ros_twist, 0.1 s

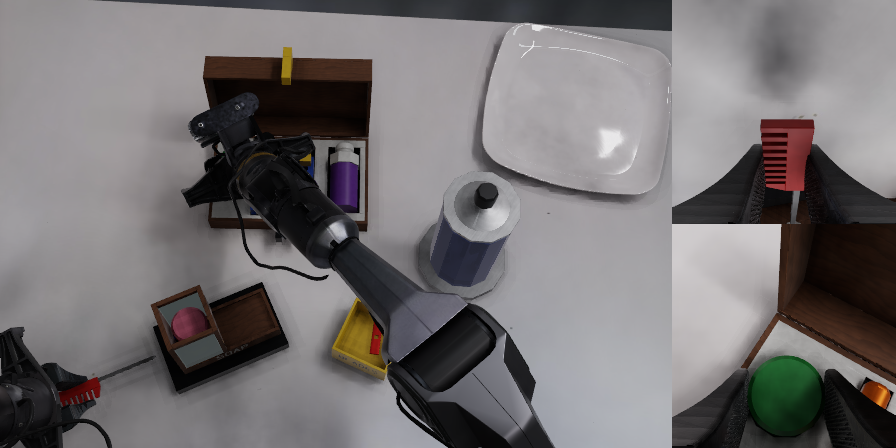R 477 128 43, 54 35 -77, 55 -84 0, 39. L 167 266 49, 34 -30 -89, 87 47 18, 22. Camera 8 -37 985, 38 3 -92, 8 -100 0

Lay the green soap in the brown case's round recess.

right_twist: {linear: {x: 0.000, y: 0.001, z: -0.005}, angular: {x: 0.00, y: 0.00, z: 0.00}}
right_gripper: {position: 0.000}
left_twist: {linear: {x: 0.000, y: 0.000, z: 0.000}, angular: {x: 0.00, y: 0.00, z: 0.00}}
left_gripper: {position: 0.000}
